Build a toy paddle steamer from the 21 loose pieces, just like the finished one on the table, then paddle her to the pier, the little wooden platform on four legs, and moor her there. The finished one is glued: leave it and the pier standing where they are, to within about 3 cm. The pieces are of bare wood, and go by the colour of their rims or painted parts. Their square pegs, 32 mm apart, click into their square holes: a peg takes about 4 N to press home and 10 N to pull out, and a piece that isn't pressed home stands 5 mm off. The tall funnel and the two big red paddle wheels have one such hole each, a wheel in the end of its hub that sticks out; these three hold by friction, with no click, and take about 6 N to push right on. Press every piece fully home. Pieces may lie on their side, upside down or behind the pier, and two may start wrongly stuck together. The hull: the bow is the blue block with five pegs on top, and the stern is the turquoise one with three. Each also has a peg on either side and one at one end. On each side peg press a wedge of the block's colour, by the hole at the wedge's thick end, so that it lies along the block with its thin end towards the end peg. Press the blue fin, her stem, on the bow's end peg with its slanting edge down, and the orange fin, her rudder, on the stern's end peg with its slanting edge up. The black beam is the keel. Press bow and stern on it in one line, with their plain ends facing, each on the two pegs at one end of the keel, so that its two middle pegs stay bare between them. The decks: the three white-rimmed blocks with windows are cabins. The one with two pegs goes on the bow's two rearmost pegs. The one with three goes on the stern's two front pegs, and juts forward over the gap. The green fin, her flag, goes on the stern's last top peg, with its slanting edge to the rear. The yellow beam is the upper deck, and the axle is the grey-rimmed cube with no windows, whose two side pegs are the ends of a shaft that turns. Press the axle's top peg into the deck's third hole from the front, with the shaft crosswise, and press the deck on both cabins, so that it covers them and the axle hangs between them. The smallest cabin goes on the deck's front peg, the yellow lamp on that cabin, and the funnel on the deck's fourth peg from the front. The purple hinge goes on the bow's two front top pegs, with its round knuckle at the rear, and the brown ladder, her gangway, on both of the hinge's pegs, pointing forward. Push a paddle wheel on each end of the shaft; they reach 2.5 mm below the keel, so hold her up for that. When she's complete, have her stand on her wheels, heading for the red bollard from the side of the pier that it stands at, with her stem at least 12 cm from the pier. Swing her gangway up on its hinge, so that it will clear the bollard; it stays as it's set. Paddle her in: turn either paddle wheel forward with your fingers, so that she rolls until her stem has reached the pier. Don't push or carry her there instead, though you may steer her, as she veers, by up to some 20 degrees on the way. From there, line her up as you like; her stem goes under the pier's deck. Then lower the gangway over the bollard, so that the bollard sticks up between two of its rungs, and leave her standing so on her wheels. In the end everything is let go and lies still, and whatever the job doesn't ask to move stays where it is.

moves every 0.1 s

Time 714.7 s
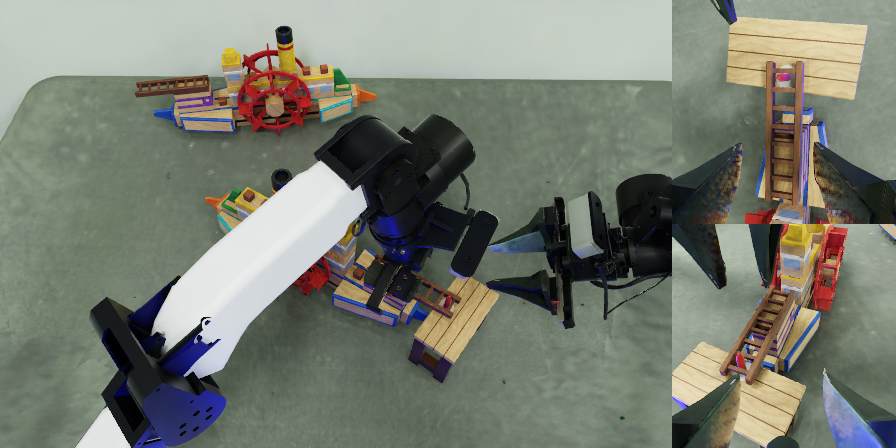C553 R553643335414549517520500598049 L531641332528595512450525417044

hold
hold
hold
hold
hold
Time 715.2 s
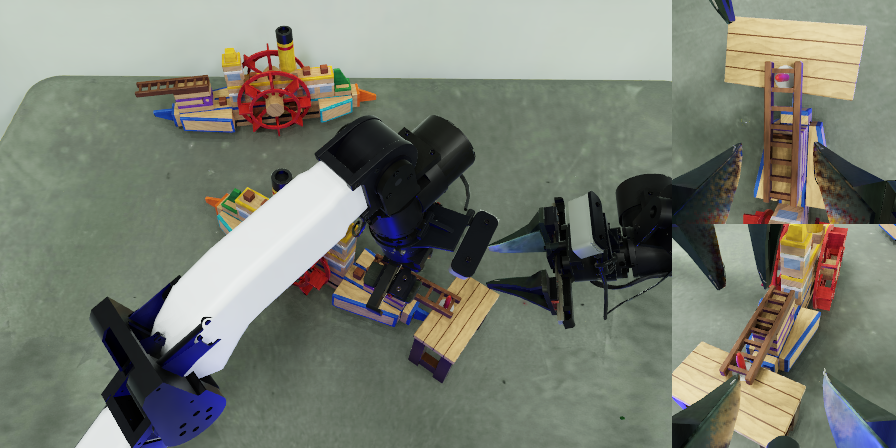C553 R553643335414549517520500598049 L530641332528595512451525417044

hold
hold
hold
hold
hold
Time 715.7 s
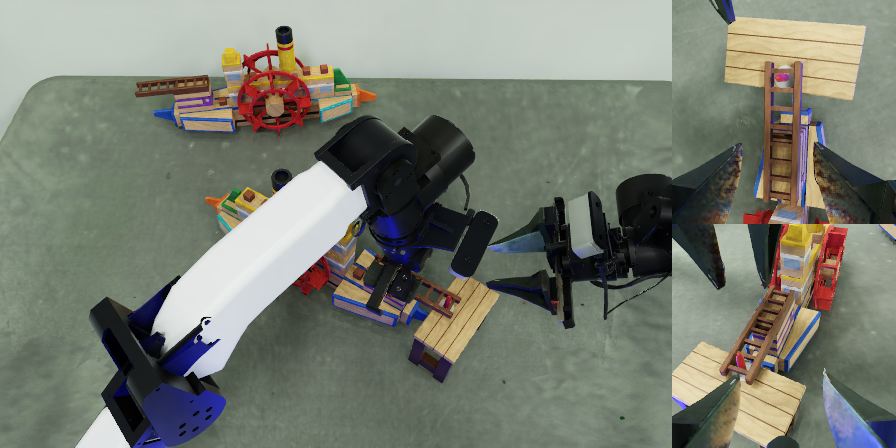C553 R553643335414549517520500598049 L530641332528595512451525417044

hold
hold
hold
hold
hold
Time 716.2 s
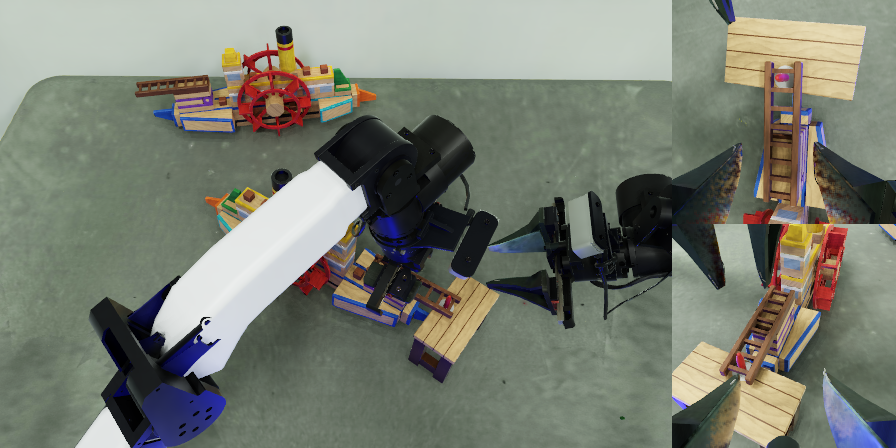C553 R553643335414549517520500598049 L530641331528595512451525417044

done
